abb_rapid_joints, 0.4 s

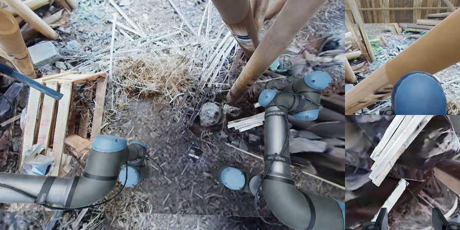R joints -104 -88 -100 -74 87 202, 461 -566 294, 11 -5 -99, 58 81 2, 59. L joints -10 -89 -62 -99 27 68, 453 701 705, 91 -3 -41, -2 -100 1, 33. Camera 144 13 1141, 25 4 -97, 1 -100 -4
T_ROB_R: MoveAbsJ [-103.6,-88.2,-99.8,-74.2,87.1,201.8], vmax, fine, tool0;
T_ROB_R: g_MoveTo 59.3;
T_ROB_L: MoveAbsJ [-10.3,-88.8,-62.1,-99.3,26.8,67.9], vmax, fine, tool0;
T_ROB_L: g_MoveTo 33.0;

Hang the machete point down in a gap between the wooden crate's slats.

T_ROB_R: MoveAbsJ [-112.7,-103.2,-90.9,-67.3,86.6,209.9], vmax, fine, tool0;
T_ROB_R: g_MoveTo 59.7;
T_ROB_L: MoveAbsJ [-11.7,-99.4,-52.0,-95.3,27.5,63.8], vmax, fine, tool0;
T_ROB_L: g_MoveTo 0.0;
